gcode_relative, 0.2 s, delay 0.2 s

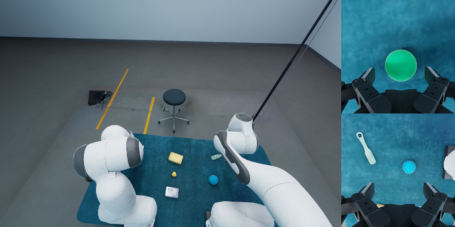R 319 -253 303, -5 -1 -100, -100 1 5, 85. L 371 352 62, 0 -1 -100, -97 25 -1, 85. Camera -103 57 1121, 67 3 -74, 6 -100 0

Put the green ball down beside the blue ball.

T2 G91 G1 X0.2 Y0.1 Z-4.5
